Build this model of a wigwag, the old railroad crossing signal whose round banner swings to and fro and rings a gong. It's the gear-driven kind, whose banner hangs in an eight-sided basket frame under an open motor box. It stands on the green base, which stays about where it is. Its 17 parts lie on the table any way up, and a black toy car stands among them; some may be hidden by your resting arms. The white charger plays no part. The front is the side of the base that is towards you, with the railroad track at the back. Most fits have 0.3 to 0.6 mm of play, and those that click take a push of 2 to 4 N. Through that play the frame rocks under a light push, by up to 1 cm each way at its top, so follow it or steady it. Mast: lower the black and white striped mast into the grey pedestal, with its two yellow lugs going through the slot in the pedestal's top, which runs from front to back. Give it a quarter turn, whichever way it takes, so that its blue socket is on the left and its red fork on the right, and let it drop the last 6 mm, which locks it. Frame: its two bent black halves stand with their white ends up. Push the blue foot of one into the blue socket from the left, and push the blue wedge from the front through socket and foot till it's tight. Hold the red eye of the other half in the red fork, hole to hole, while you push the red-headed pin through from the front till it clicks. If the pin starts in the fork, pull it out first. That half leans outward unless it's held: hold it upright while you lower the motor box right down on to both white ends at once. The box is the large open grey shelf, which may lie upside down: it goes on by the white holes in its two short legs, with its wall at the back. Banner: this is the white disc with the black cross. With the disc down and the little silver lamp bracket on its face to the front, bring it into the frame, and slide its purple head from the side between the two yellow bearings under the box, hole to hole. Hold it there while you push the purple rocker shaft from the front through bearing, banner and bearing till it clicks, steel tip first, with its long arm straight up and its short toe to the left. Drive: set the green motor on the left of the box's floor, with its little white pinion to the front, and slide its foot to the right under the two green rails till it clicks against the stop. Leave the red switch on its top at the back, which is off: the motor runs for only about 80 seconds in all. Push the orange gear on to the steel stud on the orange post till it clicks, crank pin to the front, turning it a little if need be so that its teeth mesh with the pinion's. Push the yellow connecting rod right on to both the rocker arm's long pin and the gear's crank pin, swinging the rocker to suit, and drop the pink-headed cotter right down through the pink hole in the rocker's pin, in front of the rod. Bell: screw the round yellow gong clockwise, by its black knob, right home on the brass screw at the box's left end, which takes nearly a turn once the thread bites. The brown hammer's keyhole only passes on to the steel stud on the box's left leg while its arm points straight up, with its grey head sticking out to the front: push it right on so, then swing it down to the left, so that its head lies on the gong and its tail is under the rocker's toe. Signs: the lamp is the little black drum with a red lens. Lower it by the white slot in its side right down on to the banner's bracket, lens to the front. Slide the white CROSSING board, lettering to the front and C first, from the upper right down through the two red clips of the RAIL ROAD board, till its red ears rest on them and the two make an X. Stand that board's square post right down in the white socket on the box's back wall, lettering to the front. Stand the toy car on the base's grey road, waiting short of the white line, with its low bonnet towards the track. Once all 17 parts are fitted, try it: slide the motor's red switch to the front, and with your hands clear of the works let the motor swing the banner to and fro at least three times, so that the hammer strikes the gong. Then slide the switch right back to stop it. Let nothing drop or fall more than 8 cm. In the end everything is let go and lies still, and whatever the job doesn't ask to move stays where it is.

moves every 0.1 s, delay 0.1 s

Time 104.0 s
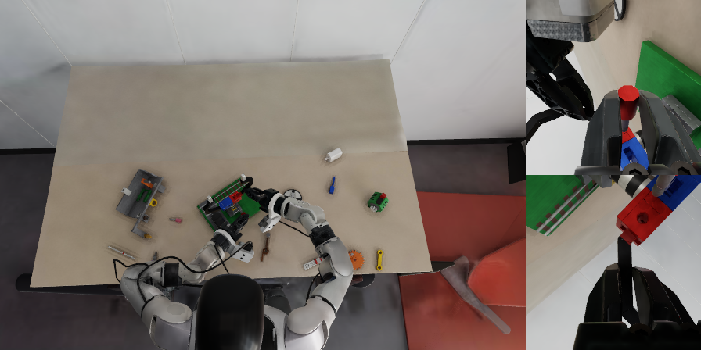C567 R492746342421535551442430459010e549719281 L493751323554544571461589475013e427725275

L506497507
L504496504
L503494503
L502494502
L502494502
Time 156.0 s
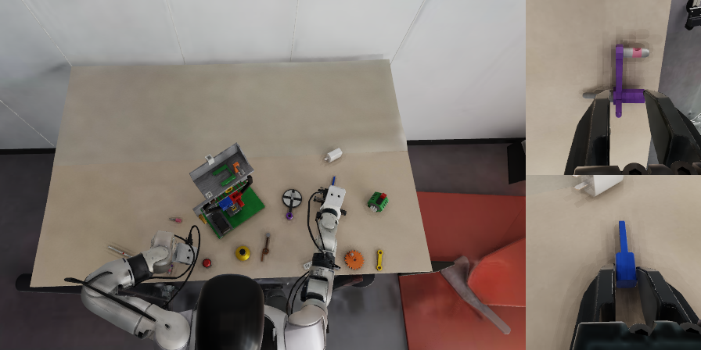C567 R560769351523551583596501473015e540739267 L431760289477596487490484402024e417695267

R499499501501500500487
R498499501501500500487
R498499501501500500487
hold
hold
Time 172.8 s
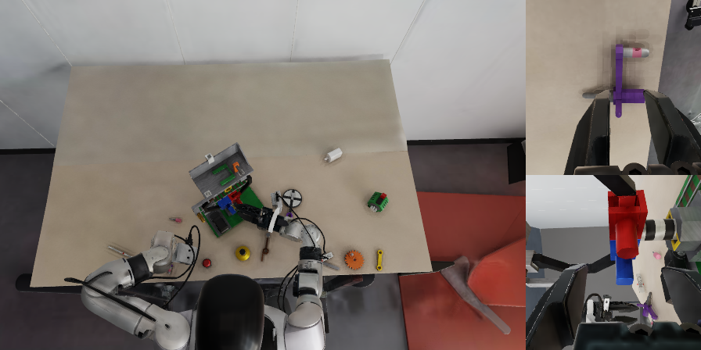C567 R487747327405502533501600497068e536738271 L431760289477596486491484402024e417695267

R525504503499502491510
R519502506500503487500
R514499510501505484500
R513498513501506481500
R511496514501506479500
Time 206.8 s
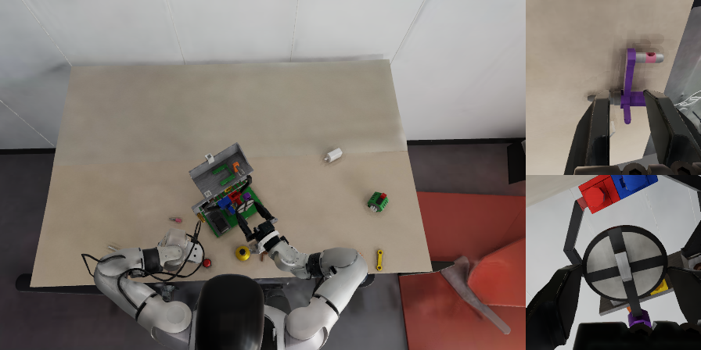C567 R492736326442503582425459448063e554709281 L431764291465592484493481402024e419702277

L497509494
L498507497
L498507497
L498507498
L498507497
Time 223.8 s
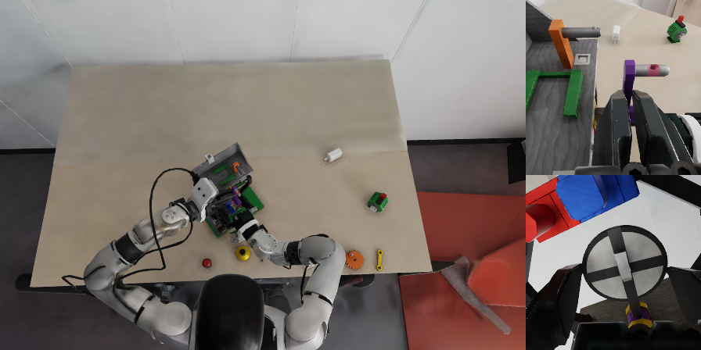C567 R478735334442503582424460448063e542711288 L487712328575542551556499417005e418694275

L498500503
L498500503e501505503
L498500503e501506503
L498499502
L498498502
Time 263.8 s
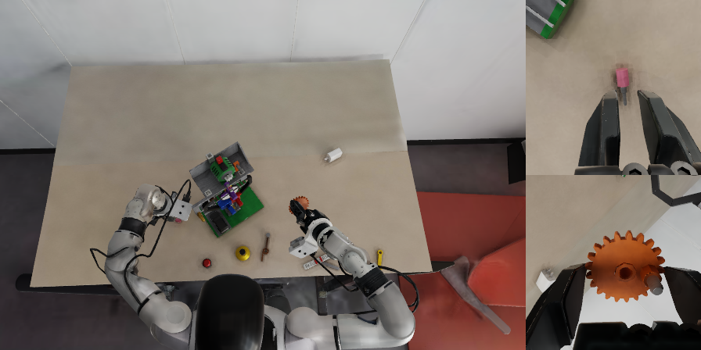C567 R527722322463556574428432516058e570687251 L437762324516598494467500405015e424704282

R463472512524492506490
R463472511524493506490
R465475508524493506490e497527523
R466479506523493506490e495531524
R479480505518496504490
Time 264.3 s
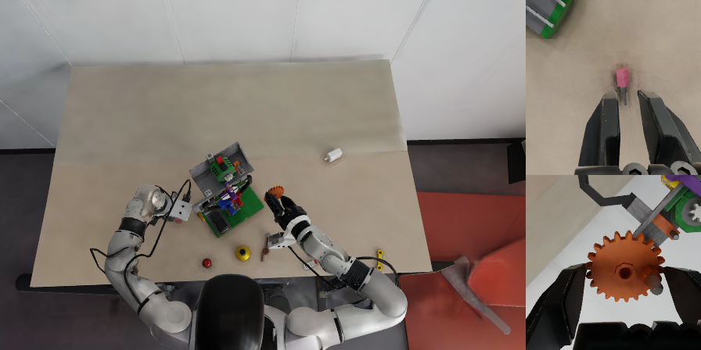C567 R510715327450529582435426486057e569694260 L437762324516598494467500405015e424704282

R481477506517497503490
R482485506514497503490
R480488506513497503490
R489490504510499502490
R491491505507499501490
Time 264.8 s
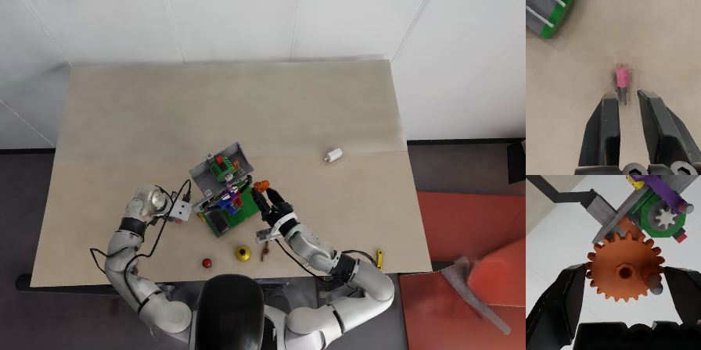C567 R501710330445510583439427468057e566703268 L437762324516598494467500405015e424704282

R491492506506499501490
R489493506505498501490
R491493505505499501490
R492492504504499501490
R491492504504499501490
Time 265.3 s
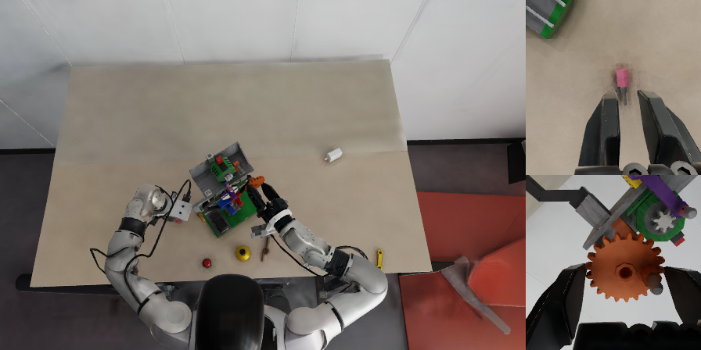C567 R499710333445506583440428465057e564706271 L437762324516598494467500405015e424704282

R491492505505499501490
R493492503504499501490
R496491501504499501490
R497491499503499501490
R497491498503499501490
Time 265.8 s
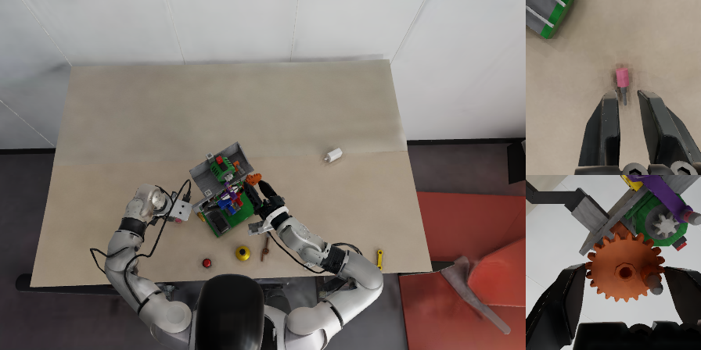C567 R497710335445505583440428464057e563707273 L437762324516598494467500405015e424704282

R496491498503499501490
R496491498503498501490
R498492499503499501490
R498494499
R499496500
R499498500
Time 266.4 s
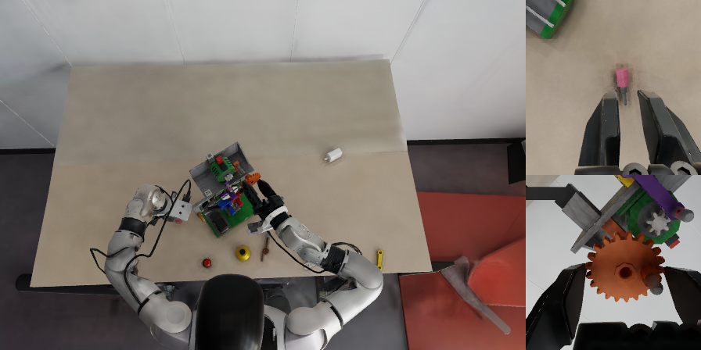C567 R496708334444503583441429462057e563707273 L437762324516598494467500405015e424704282

hold
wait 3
R499499501500499499490
R497499501
R496500502500499498490
R497501502499499498490
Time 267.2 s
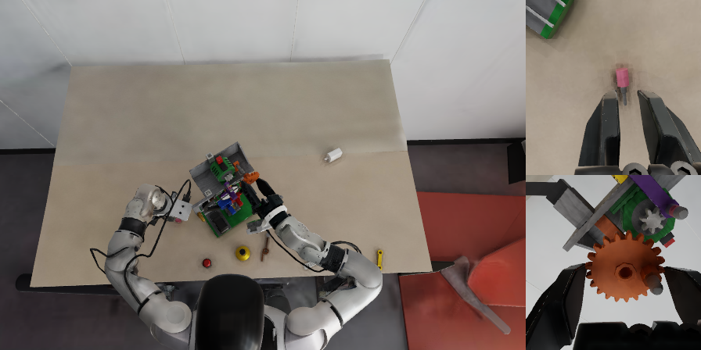C567 R495707335443502582441430460057e562706274 L437762324516598494467500405015e424704282

R498502502
R499504501
R500504501
R500504500
R500504500
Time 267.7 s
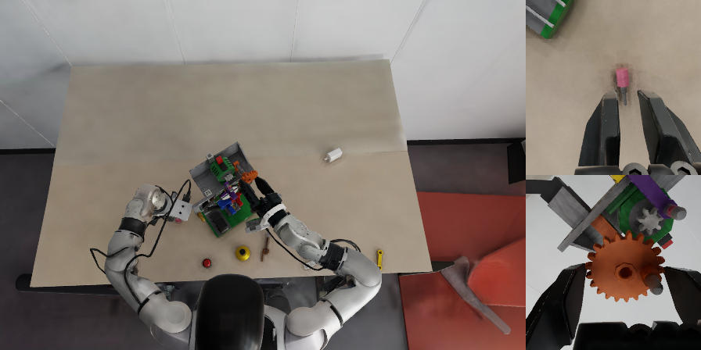C567 R494706335442502582440431460057e562706274 L437762324516598494467500405015e424704282

R500503500
R500503500
R500502500
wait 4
R500500500
R500501501
hold
hold
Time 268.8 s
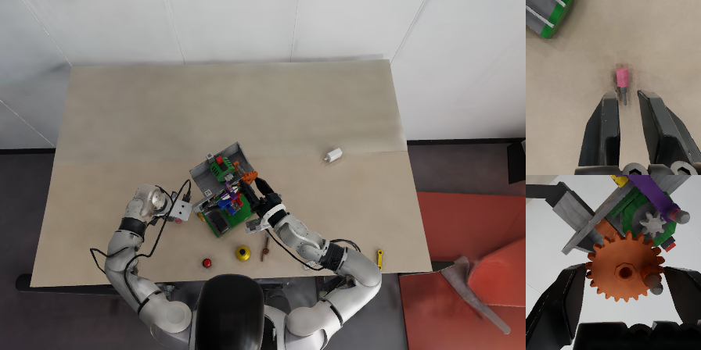C567 R495707336443504582440430461057e562706274 L437762324516598494467500405015e424704282

R499500500
R498500501
R498500501
R499500502
R499500502
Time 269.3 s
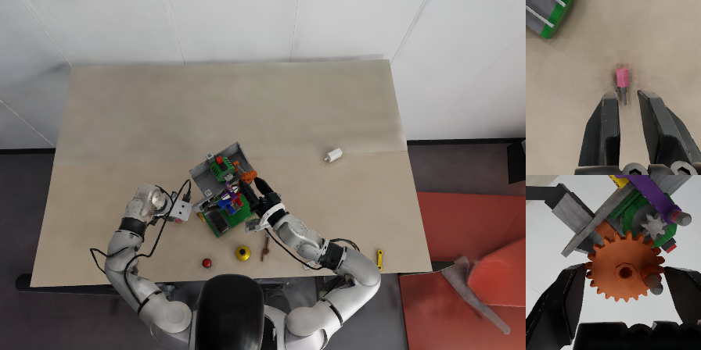C567 R494707336442504582440430461057e561706275 L437762324516598494467500405015e424704282

R499500502
R498500503
R497500504
R497500505
R497500505
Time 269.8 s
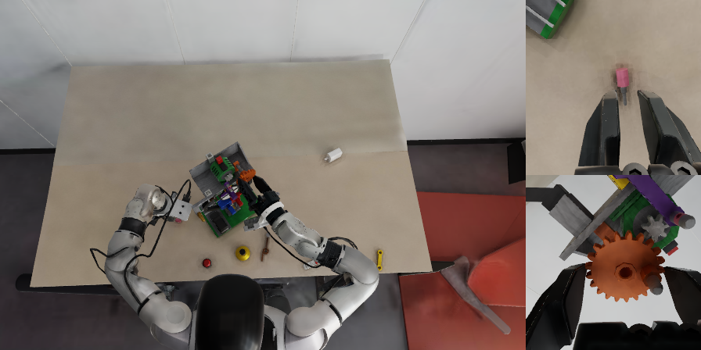C567 R493708337442504581440430461057e560707276 L437762324516598494467500405015e424704282

R497500505
R497500505
R497500505
R497500505
R498500504
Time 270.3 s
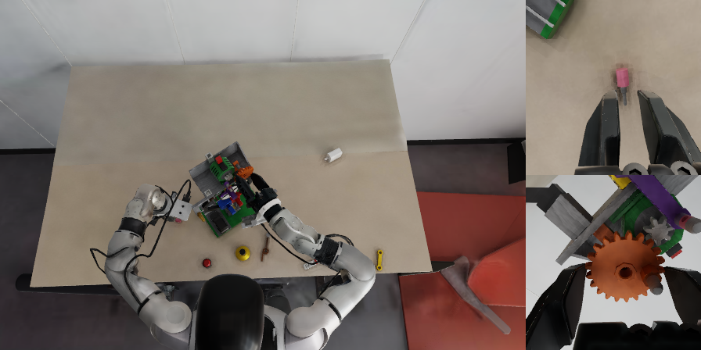C567 R491708339442504582440430461057e559707278 L437762324516598494467500405015e424704282

R499500503
R499500503
R499500502
R499500502
R499500502
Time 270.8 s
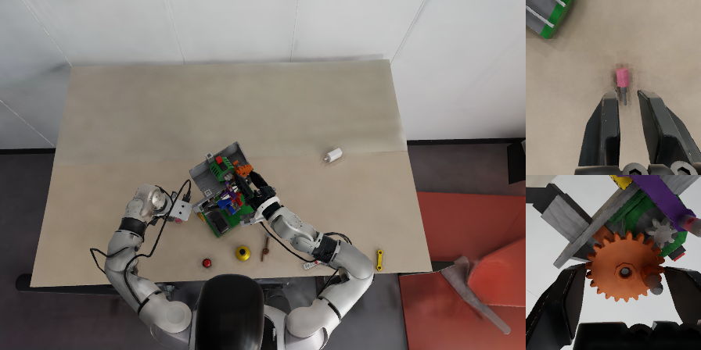C567 R491708340442504581440430461057e558707278 L437762324516598494467500405015e424704282

R499500503
R499500503
R499500503
R499500503
R499500503
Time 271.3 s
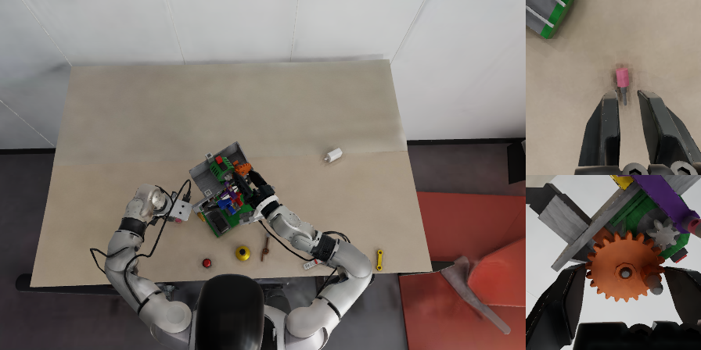C567 R490708341442504581440430461057e557707279 L437762324516598494467500405015e424704282

R499499503
R499499504
R499499504
R499499504
R498499504
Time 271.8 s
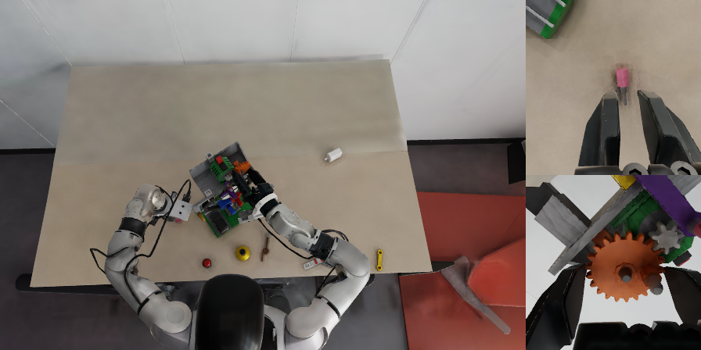C567 R490708342442504581440430461057e556707280 L437762324516598494467500405015e424704282

R498498504
R500500500
R500500500
R501500499
R502500500
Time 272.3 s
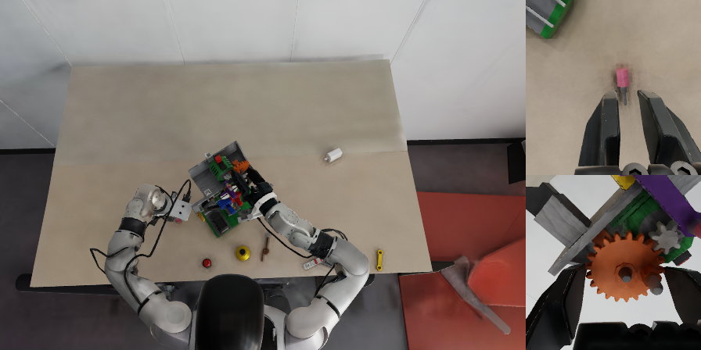C567 R489708343442504581440430460057e556707280 L437762324516598494467500405015e424704282

R502500499
R503500499
R502500499
R502500500
R502499500
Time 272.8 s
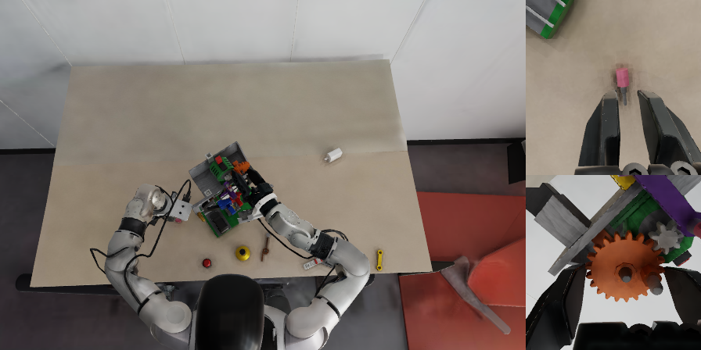C567 R489708342442504581440430460057e556707280 L437762324516598494467500405015e424704282

R502499500
R502499500500501500514
R502499501500501500508
R501499501500500500506
hold
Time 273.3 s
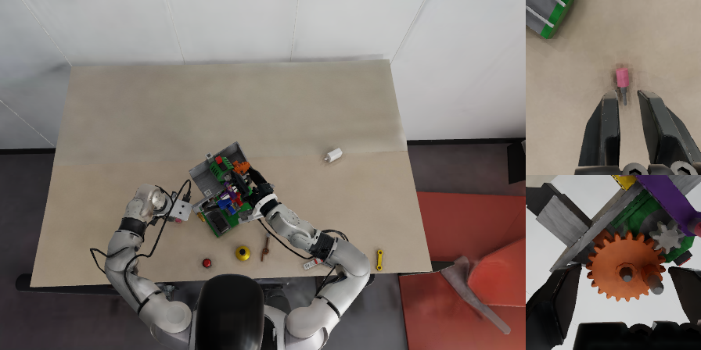C567 R490708342442504582440430461066e556707280 L437762324516598494467500405015e424704282

hold
hold
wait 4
R508500491
R516501483499500499500
R524504477497500498500
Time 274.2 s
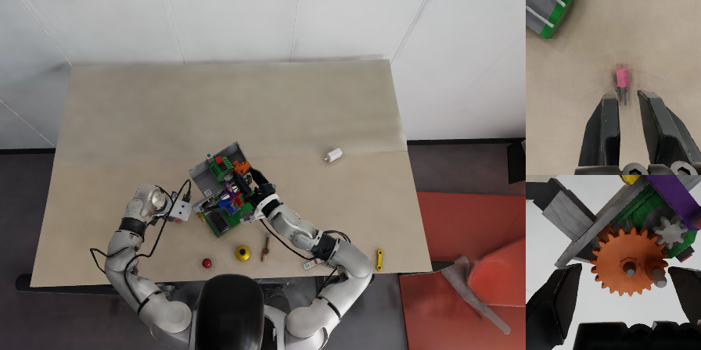C567 R492708341443505582439431461066e558706278 L437762324516598494467500405015e424704282

R526507477495500497500
R529512481493500495500
R529516484491499493500
R526516489491499493500
R527519490490500493500
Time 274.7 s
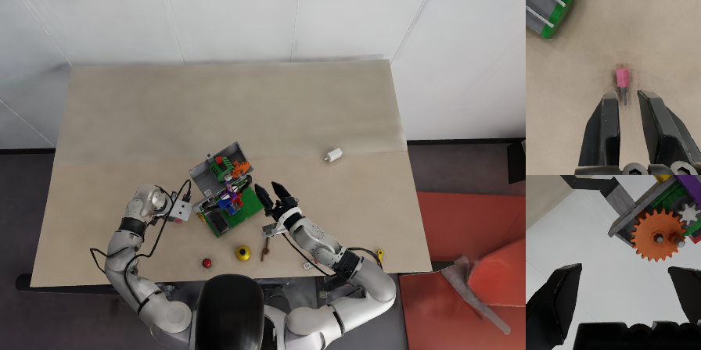C567 R507712333446516583432433469066e567700266 L437762324516598494467500405015e424704282

R529522490489500493500
R532523491488501492500
R532523491488501492500
R534524491488502492500
R535525490488502492500
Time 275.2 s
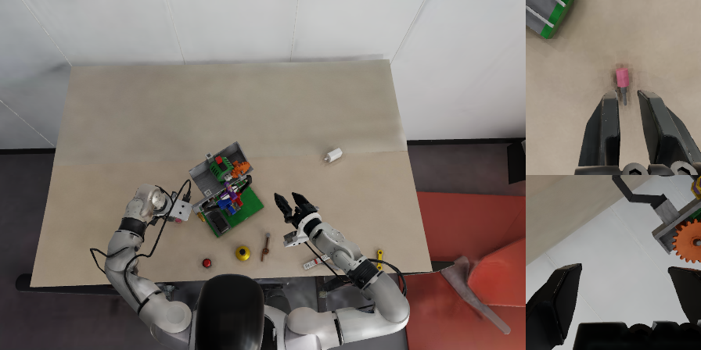C567 R522720328450536579423439479066e570692255 L437762324516598494467500405015e424704282

R536527489487502492500
R537527488487502492500
R537527488487503492500
R538527487487503491500
R538527486487503490500
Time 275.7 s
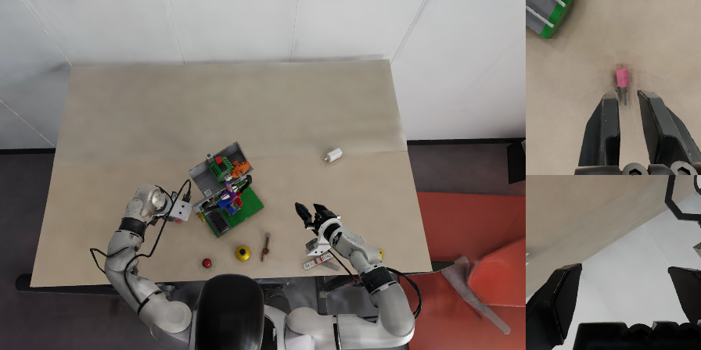C567 R535728324456552574417445489066e570687250 L437762324516598494467500405015e424704282

R539526486487503490500
R539526485488503490500
R540526484488504490500
R540526483488504490500
R540525482487504490500
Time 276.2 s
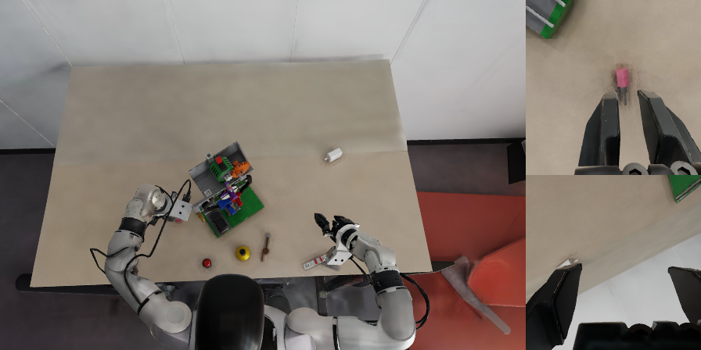C567 R551737317468569565410457500066e570686248 L437762324516598494467500405015e424704282

R541526481487503490500
R541525481487503490500
R540525480488504490500
R540526479487504490500
R538525478487503490500
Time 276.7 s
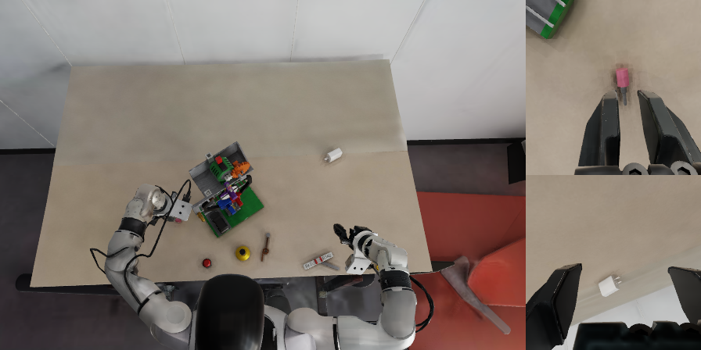C567 R566745310479582554405470508066e570687249 L437762324516598494467500405015e424704282

R540525477487503490500
R540525475487504490500
R539524476488504490500
R537522476488504490500
R534521476489503491500
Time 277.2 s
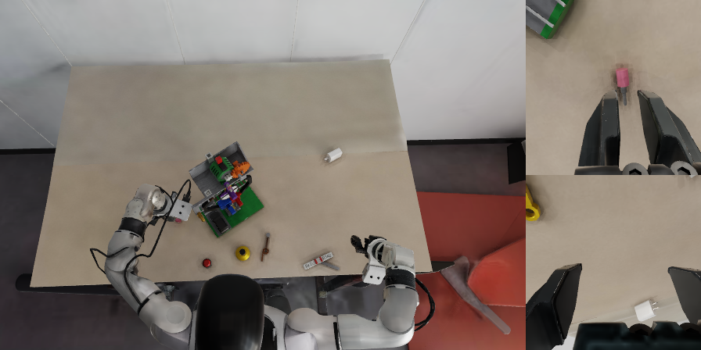C567 R579753303490590542402483514066e570689250 L437762324516598494467500405015e424704282

R531519477490503492500
R525515481492502493500
R521513484493502494500
R519512484493502495500
R517511484493502495500
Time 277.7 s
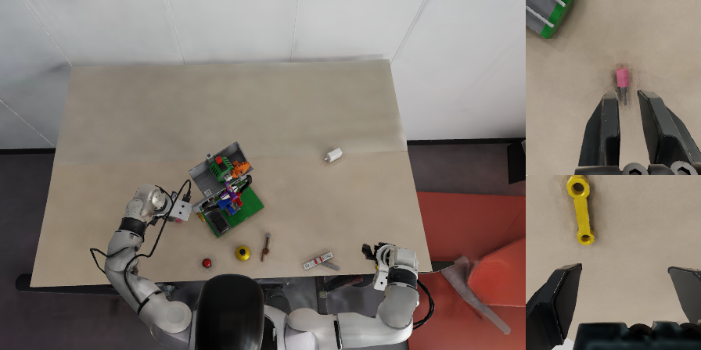C567 R588758298499594534402493516066e571691252 L437762324516598494467500405015e424704282

R516510485494502496500
R514509485494502496500
R514509486495502497500
R513508486495502497500
R513509486495502496500
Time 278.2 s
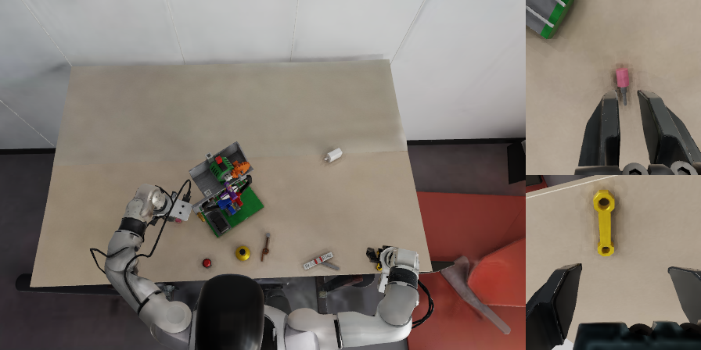C567 R592760295502595530402496517066e571692252 L437762324516598494467500405015e424704282

R511507488495502497500
R508506489496502497500
R507505490496502498500
R506504491497501498500
R506503491497502499500
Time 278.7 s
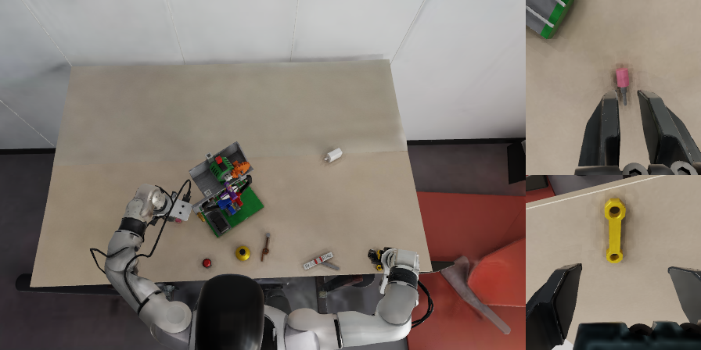C567 R593761294504596528402499518066e571693253 L437762324516598494467500405015e424704282

R506503491497501499500
R506503492498501498500
R504502495
R502501498
hold
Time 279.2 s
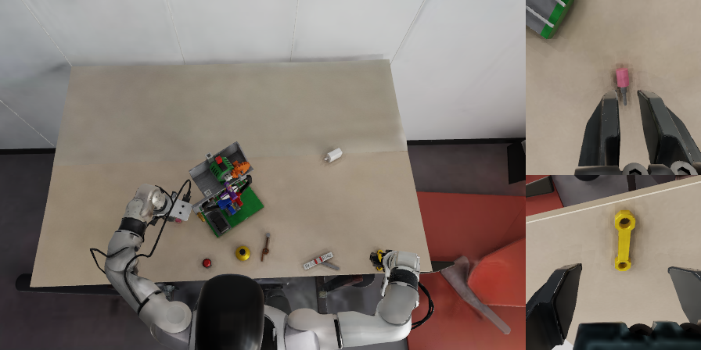C567 R595762292505596526402501519066e571693252 L437762324516598494467500405015e424704282

hold
R500502501500501500460
R500505502500500500460
R501507502500500500474
R500508502500500500494
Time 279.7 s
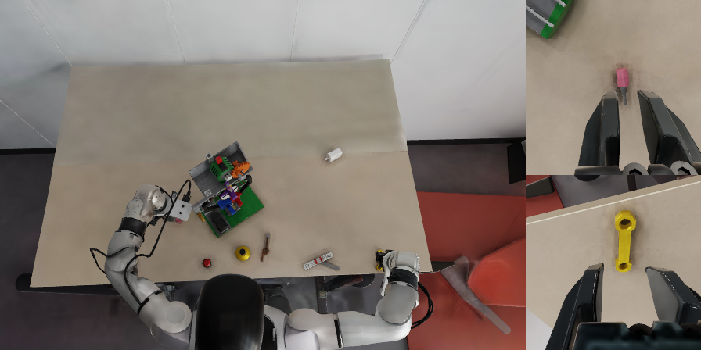C567 R595763293505596527402500519026e571694253 L437762324516598494467500405015e424704282

R501509501
R501508501
R501508502
R501508502
R501507501
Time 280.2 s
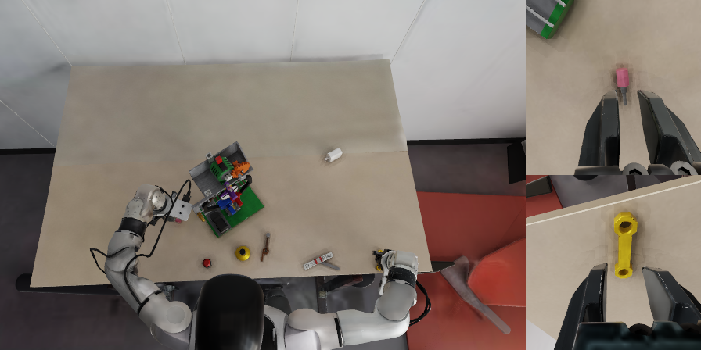C567 R595766293505596527402500520026e571696254 L437762324516598494467500405015e424704282

R501507501
R501507501
R501507501
R501506500
R500505500
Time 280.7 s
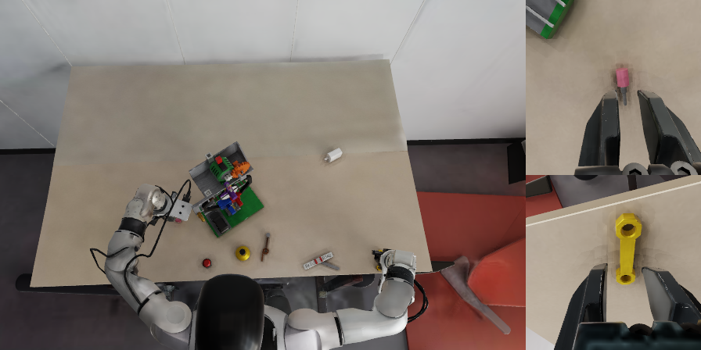C567 R595768294506596527402500520026e571698255 L437762324516598494467500405015e424704282

R500504500
R500503500
R500503500
R499502500
hold
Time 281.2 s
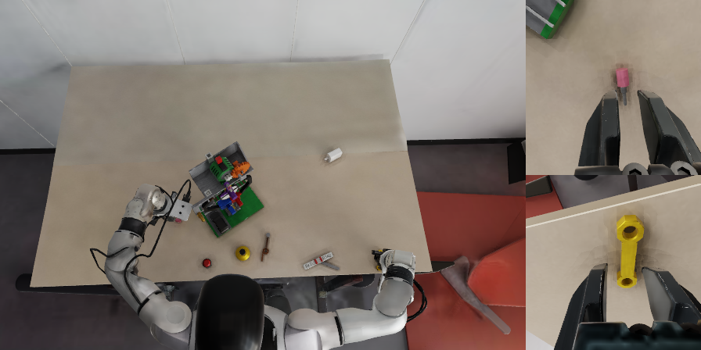C567 R595769294506596527402500520026e571698256 L437762324516598494467500405015e424704282

hold
R500501500500499501474
R500501500500500501474
R501500500500500500488
R500500500500500500492
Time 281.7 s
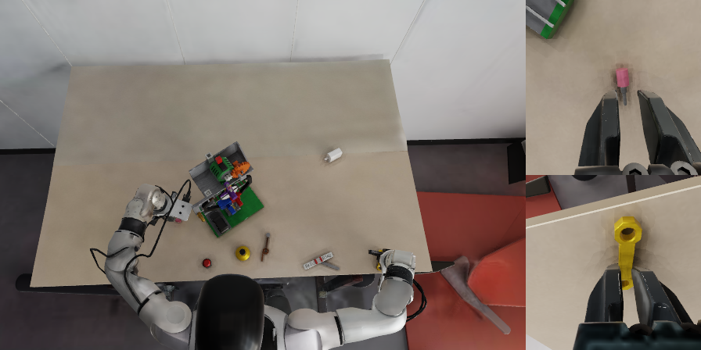C567 R595769294505596527402500519009e571699256 L437762324516598494467500405015e424704282

R499500500500500500492
R500500500500500500492
hold
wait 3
R496490502501501501492
R493480503501501502492
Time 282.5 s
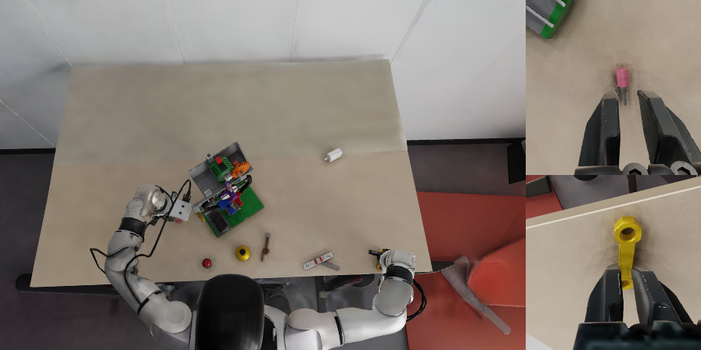C567 R595769294505596526402500519009e571698256 L437762324516598494467500405015e424704282

R480474510505501506492
R471474517508502509492
R463479520509502511492
R460481522510502512492
R462483521510503512492
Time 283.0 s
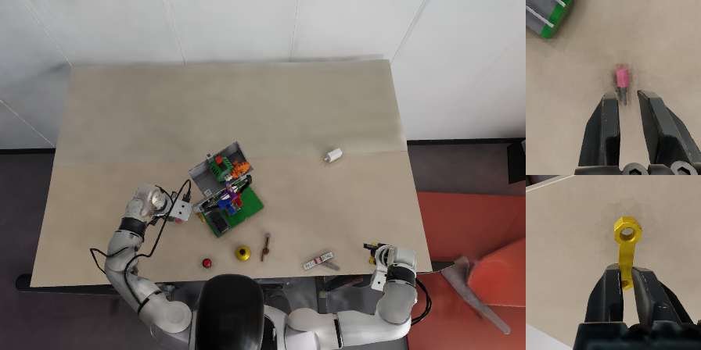C567 R586761298497594533403490522009e571693253 L437762324516598494467500405015e424704282

R461482522511503512492
R461482522512503512492
R460481521512503512492
R472486515509502508492
R471485515508502509492
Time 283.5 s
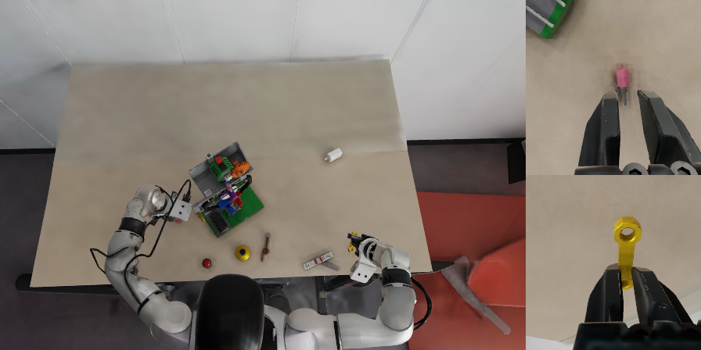C567 R570755307484587547408470524009e571690251 L437762324516598494467500405015e424704282

R468482516509502510492
R462479519511503512492
R473483515509502509492
R472483514509502509492
R470480514510503510492
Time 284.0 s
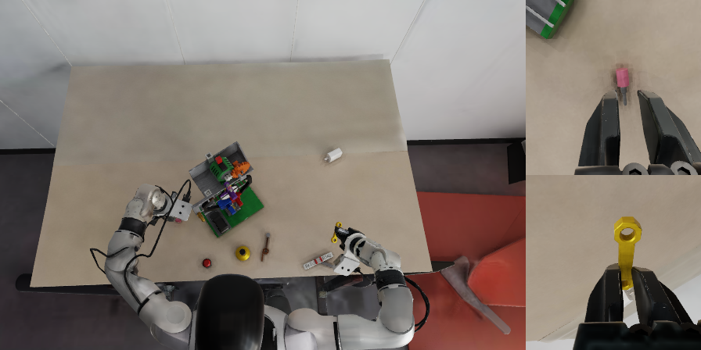C567 R559750312476579556413457523009e570689250 L437762324516598494467500405015e424704282

R462476516512503512492
R474482512508502508492
R473481512508502509492
R470478513510503510492
R462473515512503512492
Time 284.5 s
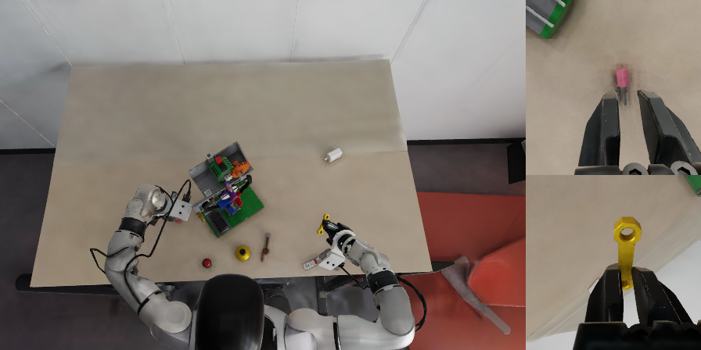C567 R548744316470569566420445522009e570688249 L437762324516598494467500405015e424704282

R455468515514504515492
R450463516516504517492
R446460514517504519492
R447458513517505519492
R449457510517505518492
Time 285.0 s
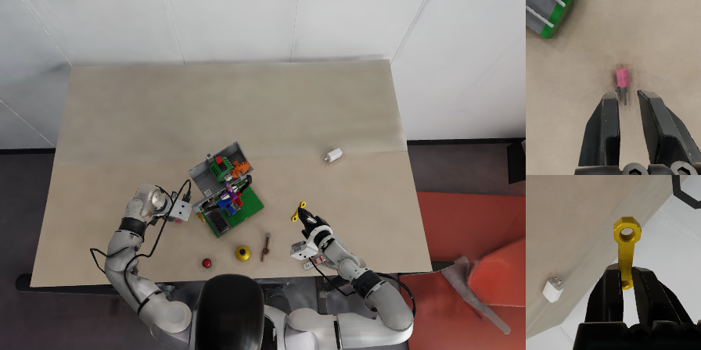C567 R528733323462547580435425513009e570692253 L437762324516598494467500405015e424704282

R451456508518505518492e495541527
R454454505519506517492e488548532
R457450504520506517491
R462449503520507516491
R464456500518506516491
